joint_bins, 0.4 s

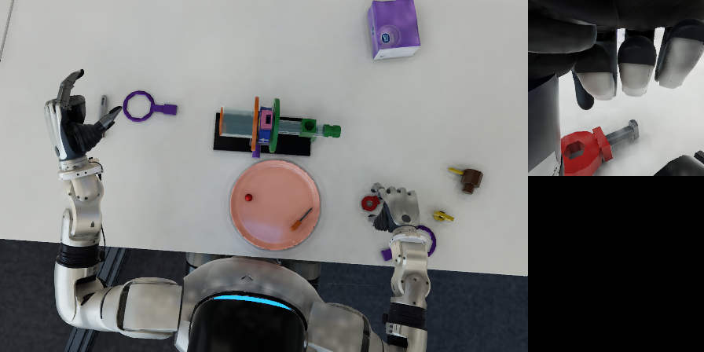R joints 30 -45 -8 -14 -44 -8 17, 210 -236 31, 1 22 -98, -100 -4 -2, 46, tips -16 -67 127, -15 -127 125, -1 -82 78, 13 -84 74, 29 -88 66. L joints 17 50 21 -23 -14 11 15, 305 279 266, 79 -61 4, 49 67 56, 62, tips 15 50 136, 14 129 135, 20 80 83, 32 82 74, 44 86 63. Camera 132 -11 899, 12 2 -99, 13 -99 0

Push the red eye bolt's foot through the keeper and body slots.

124 131 136 141 121 122 115 130 128 128 128 128 128 128 128 128 128 128 128 128 128 128 128 128 128 128 128 128 128 128 195 128 128 128 128 128 128 128 128 128 128 128 128 128 128 128
